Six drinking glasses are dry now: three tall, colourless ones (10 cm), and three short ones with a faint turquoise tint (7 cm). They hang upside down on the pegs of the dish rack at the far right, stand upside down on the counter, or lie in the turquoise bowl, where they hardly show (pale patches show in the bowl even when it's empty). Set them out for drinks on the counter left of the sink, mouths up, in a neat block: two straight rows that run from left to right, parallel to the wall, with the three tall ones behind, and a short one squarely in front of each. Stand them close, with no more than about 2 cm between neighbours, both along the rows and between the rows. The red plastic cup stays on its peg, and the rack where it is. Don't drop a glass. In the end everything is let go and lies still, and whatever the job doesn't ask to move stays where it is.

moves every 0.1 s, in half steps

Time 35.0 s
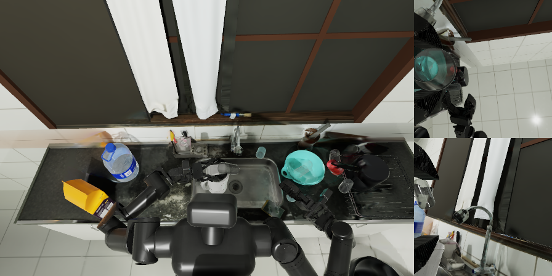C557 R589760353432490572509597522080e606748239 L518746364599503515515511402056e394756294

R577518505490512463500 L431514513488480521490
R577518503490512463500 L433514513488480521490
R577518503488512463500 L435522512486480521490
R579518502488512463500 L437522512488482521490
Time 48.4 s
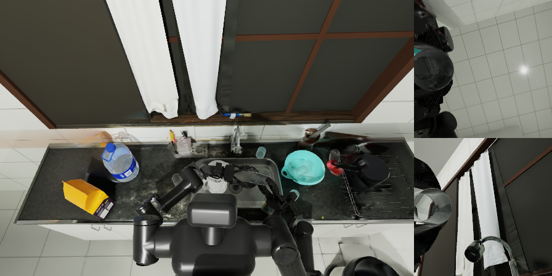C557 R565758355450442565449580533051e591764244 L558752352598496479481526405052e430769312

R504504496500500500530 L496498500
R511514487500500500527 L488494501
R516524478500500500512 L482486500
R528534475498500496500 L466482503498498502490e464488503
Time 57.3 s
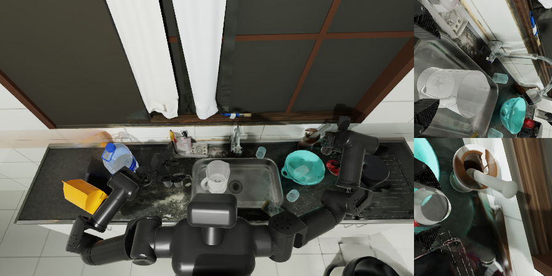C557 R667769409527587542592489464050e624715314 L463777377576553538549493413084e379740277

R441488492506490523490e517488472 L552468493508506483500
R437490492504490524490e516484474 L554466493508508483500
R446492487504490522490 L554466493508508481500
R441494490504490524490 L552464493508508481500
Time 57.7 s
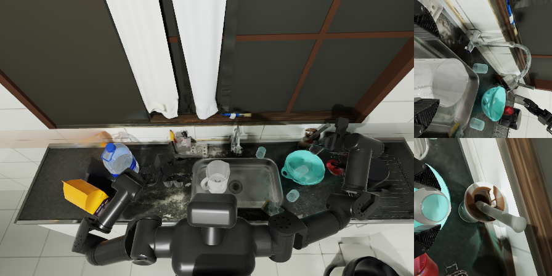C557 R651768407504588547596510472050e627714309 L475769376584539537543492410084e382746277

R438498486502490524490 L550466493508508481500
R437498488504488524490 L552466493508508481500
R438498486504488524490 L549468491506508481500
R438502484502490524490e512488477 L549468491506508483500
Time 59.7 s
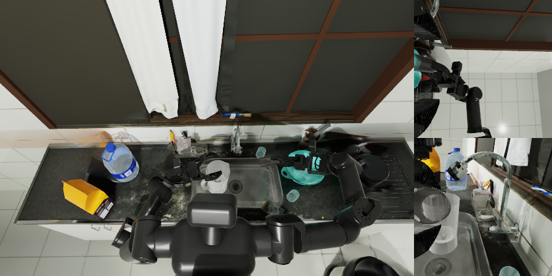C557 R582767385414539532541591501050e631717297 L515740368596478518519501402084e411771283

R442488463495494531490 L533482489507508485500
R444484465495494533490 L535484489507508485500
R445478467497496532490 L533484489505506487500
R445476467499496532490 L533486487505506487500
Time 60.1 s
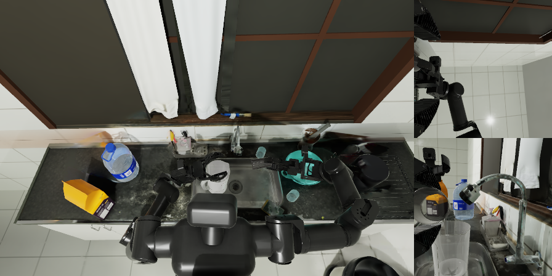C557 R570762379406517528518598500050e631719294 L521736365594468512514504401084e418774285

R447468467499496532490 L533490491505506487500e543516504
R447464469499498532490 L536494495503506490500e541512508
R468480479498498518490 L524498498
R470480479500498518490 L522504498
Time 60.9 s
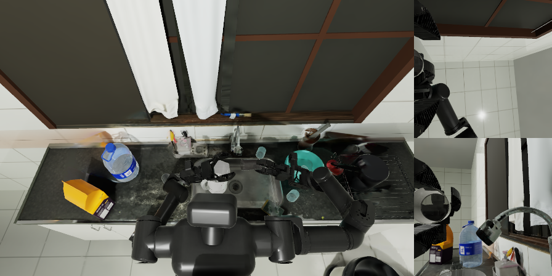C557 R555750371405486527486599501050e632719290 L530735365592462509512505401084e427777287

R485482491501500512490 L512504503e487494515
R483482490501500512490 L512508499
R483486492499500510490 L510506499
R487488493499498508490 L508506501
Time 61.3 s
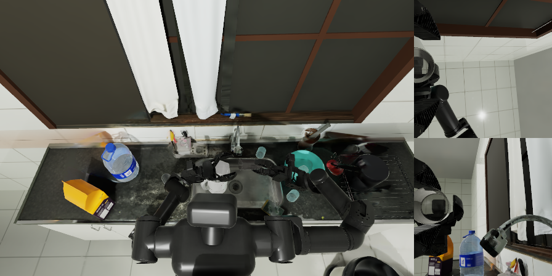C557 R552746370406479526478598501050e632719290 L532736365592462509512505401084e426776289

R491490495 L508504501
R494494497500500504490 L506502499e491496511
R494494499 L506502499e487494511
R494494499500500504490 L506506499
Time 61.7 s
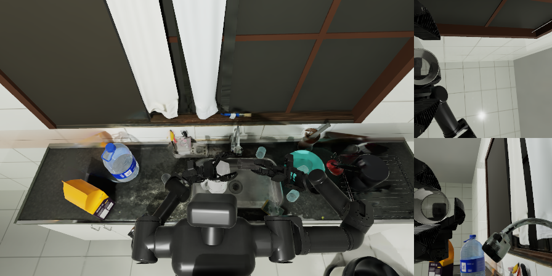C557 R551745369406476526476597502050e632719290 L533736365592462509512506401084e425776290

R494492497 L506506499
R494492497500500504490 L504504500
R496496496 L504502500
L504502500
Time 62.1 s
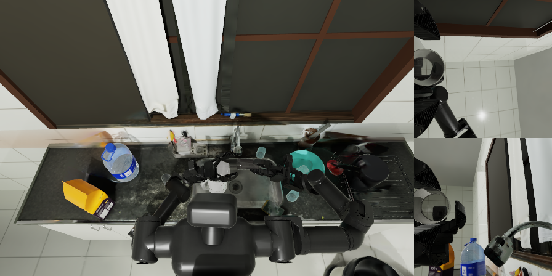C557 R550743368407474526473596502050e632719290 L533736365592462509511505401084e425776291

hold
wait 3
L504504502
L510504503500500498500
L522508504500502496500
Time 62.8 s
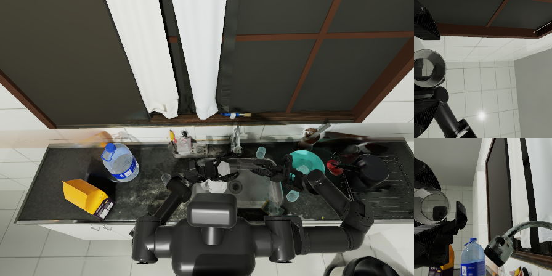C557 R550744368407474526474596502050e632719290 L535737366592461509512505401084e427776291

L531512505499502494500
L533512505
L531512505500502496500e510496525
L518506502500502498460e497492526
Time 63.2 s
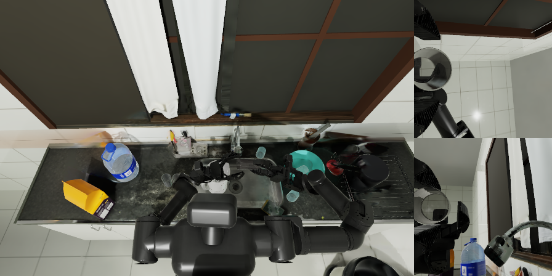C557 R550744368407474526474596502050e632719290 L541739367591458508511504401081e431776294

L508508501500502500460
L502502500500502500460
L500500500500500500460
L500500498500500500460
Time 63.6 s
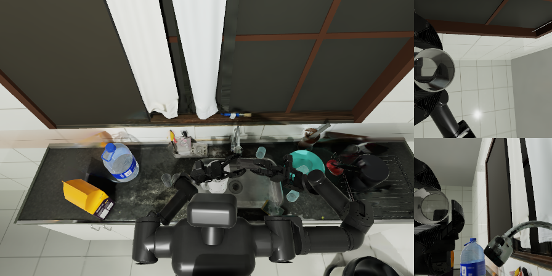C557 R550743368407474526474596502050e632719290 L541740367591459508510504401056e431776295

L500500498500500500460
R502500500500500502531 L498500498500500500460
R504502498500500502531 L496500498
R520508494500500500528 L488498497e477492508
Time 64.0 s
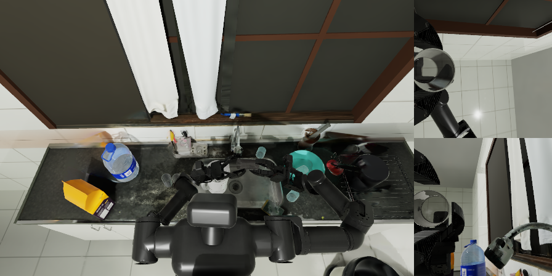C557 R551743368407473526472596502072e632719290 L541740367591459508510504401056e430776295

R533514491500500498513 L480494498e469490507
R550520493 L464492498500498504490
R556524493498502496500 L452492499499496506490
R554530501495504490500 L438498504495494511490
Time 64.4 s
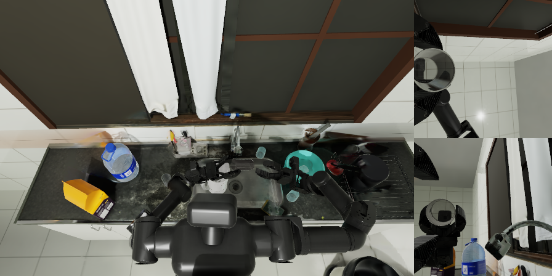C557 R560746366407474526474596502079e632717289 L534740366592463510512503401056e420773294

R549532507493506487500 L432502507491492515490
R542534518488506485500 L428504507492490519490
R536536523488508483500 L426506507492490519490
R535530529488508483500 L426508507492490519490e433466468
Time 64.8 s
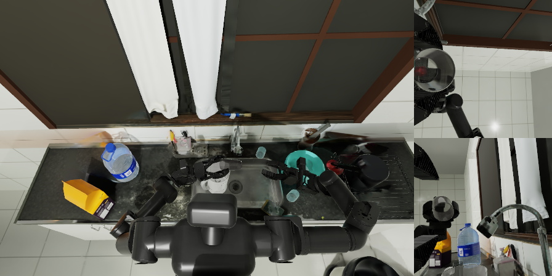C557 R567753369406487532484599495079e633716289 L520743368595476518518497402056e405766290

R535532527488508481500 L428510507492490519490e437462468
R537530529488508481500 L426508507492488519490
R535530525488508481500 L426510507492488519490
R537528527488508483500 L428512505492490519490
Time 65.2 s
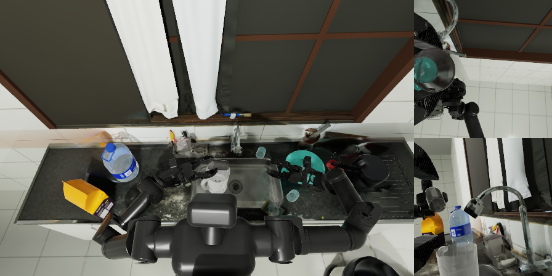C557 R574759374407503537497599486079e633716290 L506746369596491527526493404056e392757284

R537530525488508481500 L430514507492490521490
R537530527488508481500 L430516507492490521490
R536528523488508481500 L430514507492490519490e457444472
R539528524488510481500 L430518507492490519490e461444472
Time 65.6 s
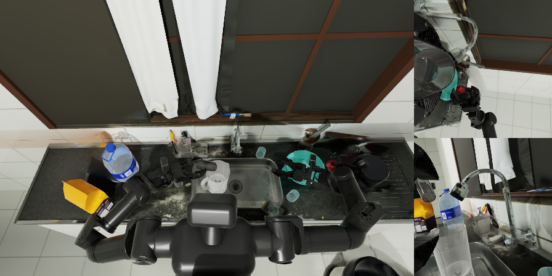C557 R581766379411519541510597477079e632716291 L492750371594507533534491406056e382744279

R540528522486510481500 L430516507492490519490
R542528522486508479500 L430520507492490521490
R540528522486508479500 L430520507492490521490
R538526522486510479500 L430522505490490519490
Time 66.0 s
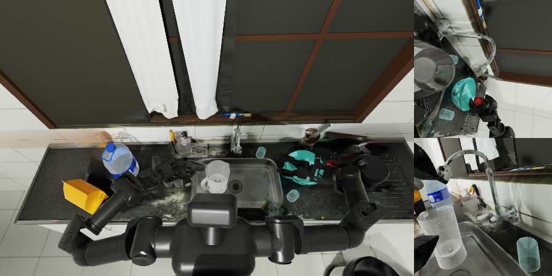C557 R588771382416534543521592467079e632716292 L479754372590520538541490409056e375732276

R540528520486510479500 L432524507490490519490e489468473
R544528518486508479500 L432524507492490519490e497488472
R544526520486508479500 L432518507494490519490
R540526520486510479500 L432520507492490519490
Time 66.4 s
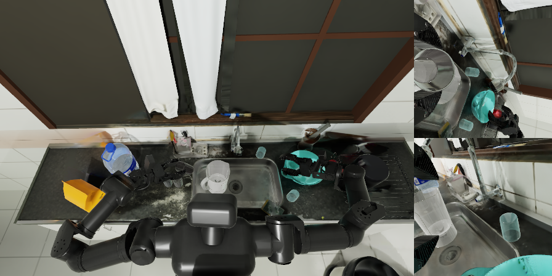C557 R597778386427553543533583454079e632716293 L464761373582537543550490414056e374727270

R542526518488510477500 L435520508492492519490
R542526514486508477500 L433522509492492517490
R542522514486508479500 L431524511492490517490
R542524516486510479500 L433526511492488519490
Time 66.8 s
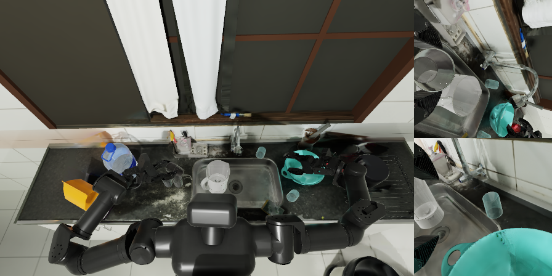C557 R606783389439569540543571444079e632716294 L451767374574551544556490418056e374726267

R542526514486510477500 L433524509494490519490
R537524512486508477500 L433526509494490519490
R535524513486508479500 L433528509492490517490
R535524511486508479500 L435528508492490517490
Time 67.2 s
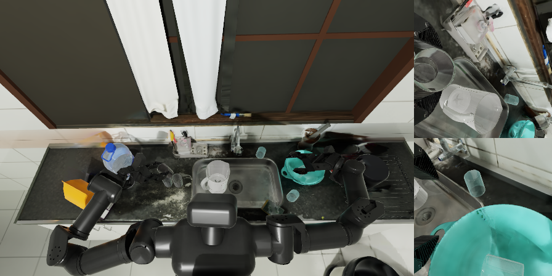C557 R614788391453580536549558435079e631716295 L439773375565561546562493422056e373725267

R537524510486508479500 L435528508492490519490
R537524508486508479500 L436528508492492519490
R539526508486510479500 L435528510492492519490
R541526506486510477500 L438532508492492517490
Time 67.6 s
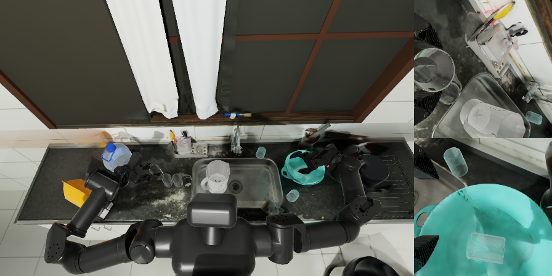C557 R623794392470591528552540425079e630718298 L424780376552573545568497427056e372722269

R539526506486508477500e490526517 L440534508493492515490
R537526504486508479500e486530521 L454544506495494513490
R537528504486510481500 L466554503495494509490
R538528502486508479500 L484560500496498504490
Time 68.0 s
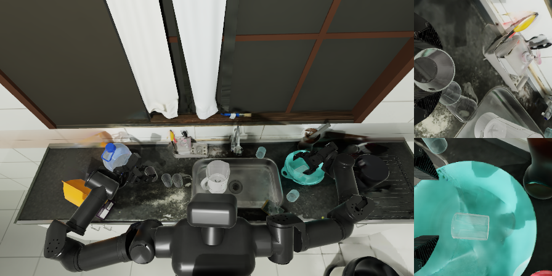C557 R631800392487597519553523418079e628722302 L416789377544578544571500430056e372720271

R531522505488508483500 L492556499
R522516504493506487500 L500544498
R520514502493504489500 L500536500
R518514498493504491500 L500530500
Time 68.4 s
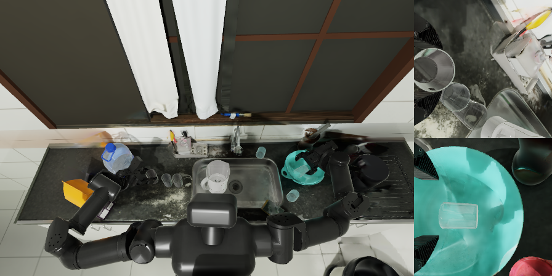C557 R636803392497599513551513415079e626724305 L416798377543579544571500430056e372719272

R514512501495504492500 L500526500
R514510501495504492500 L500518502
R510508501495502494500 L500514502
R506506501 L498506504
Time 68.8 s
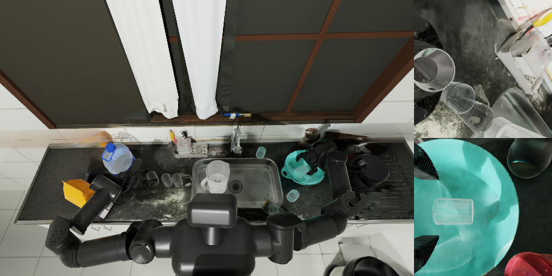C557 R638805392501599510550508414079e625725307 L416803377543579543571500430056e371718274

R508504499498502498500 L498506504
R508504499498502496500 L501504506
R508506499 L500506504
R506506499498500496500 L500506504
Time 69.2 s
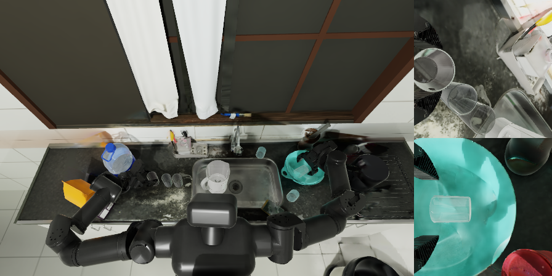C557 R640805392503600509550506413079e625726308 L416805377543579543571500430056e371718274

R506506499 L500506504
R504504502
L500496504
L499494506
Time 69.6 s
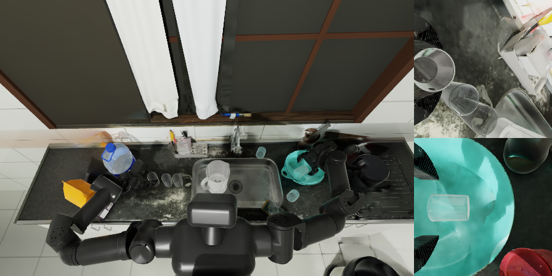C557 R640806392503600508550506413079e624726308 L416806377543579543571500430056e371718275

L499494506
L500496504
hold
hold
R500506500 L502502502
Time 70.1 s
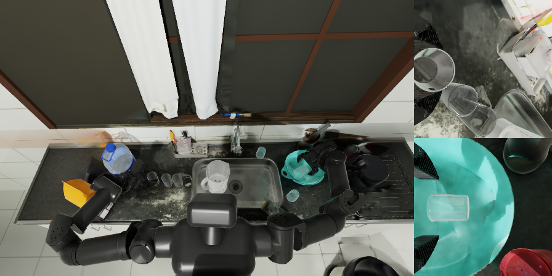C557 R640806392504600508550505413079e624726309 L416805377544579544571500430056e371717276

R502514502 L506508501
R504532504500502500500 L508522499500500502490
R507546505 L512534497500500504490
R507558505502502502500 L512536497
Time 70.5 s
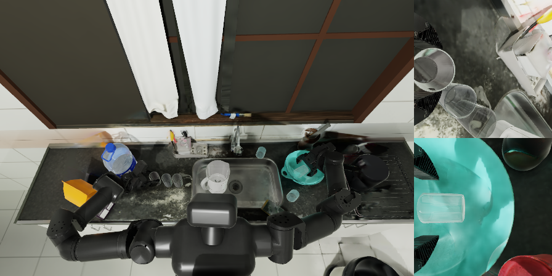C557 R641813393504599509549506413079e622728311 L418809378543578545571502430056e371714280

R507562505 L510534495
R506554501 L499526494
R502544504 L497522490
R502528504 L497514490498498500514
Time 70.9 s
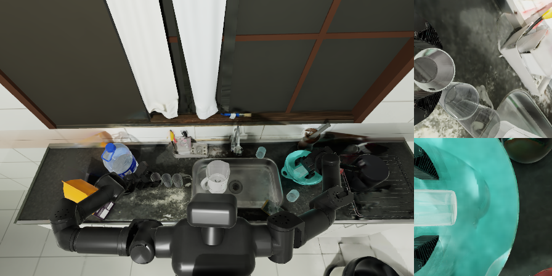C557 R642823394503599510549507413079e618731316 L419812378542579545571502430056e371709285

R500518502 L497508494500500502511e500504496
R500508502500500502460 L497492494500500500509
R500504500500500502460 L500476496
R502500500500502500460 L508448501
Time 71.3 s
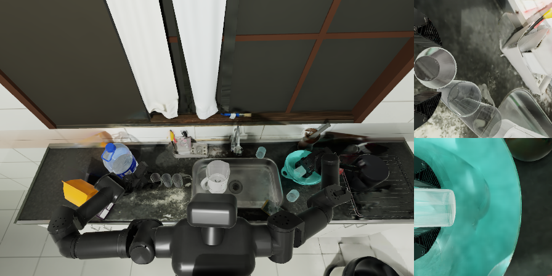C557 R642825394502599510549507413053e616732318 L419809377542579544571501429065e371714280

R502498500500500500460 L513430505
R500498500500500500460 L511450505
R502490500500500500460 L522460502502500496500
R500482500500500500460 L537462492499498492500
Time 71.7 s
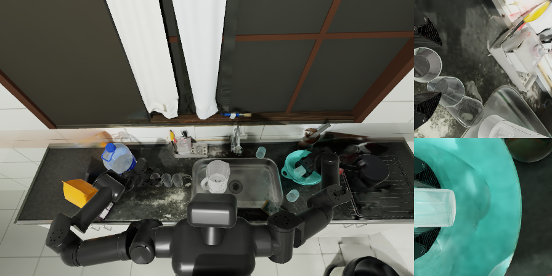C557 R642824394502600510549507413053e617731317 L422799378544578545571500430065e371718275

R502456498 L558462496503500490500
R502436498 L564472498503500490500
R496424498502502500490 L562482494501500490518
R490426497 L556486493501500490518
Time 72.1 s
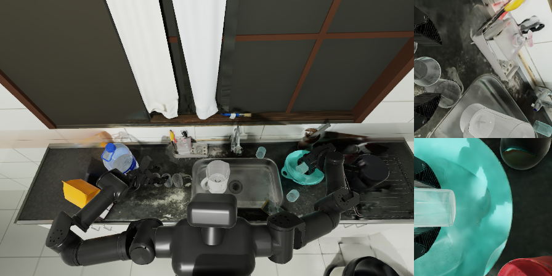C557 R642814394502600509548507412053e621729313 L433793378549574547572497430069e371719275

R487436495502500500490 L546490494499500492515
R475442494504504504490 L544492494499502494506
R461442494502508504490 L548490495501502494500
R459448492502506504490e519484464 L545492492499500492500
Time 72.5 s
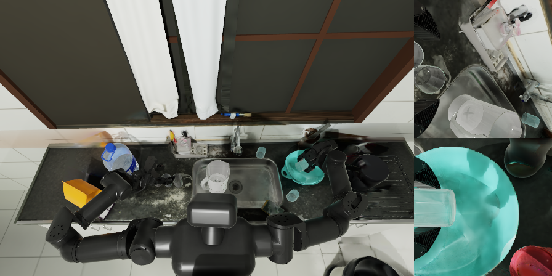C557 R636800393500599511544510411053e627724304 L444789377553570548571493430083e371716279

R449456495503508506490 L547490491499500492500
R443462491503510508490 L552488493499500492500
R447470493503506506490 L543492492499502494500
R449474493501508506490 L547492491499502492500
